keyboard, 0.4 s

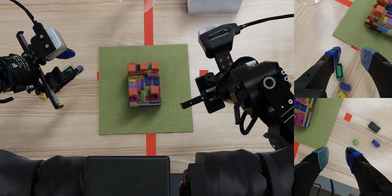R 111 711 243, -14 93 34, 92 0 40, 23. L -149 767 307, 68 61 40, 50 0 -87, 29. Camera 849, -1 96 29, 100 1 0

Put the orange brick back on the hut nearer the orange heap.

esc
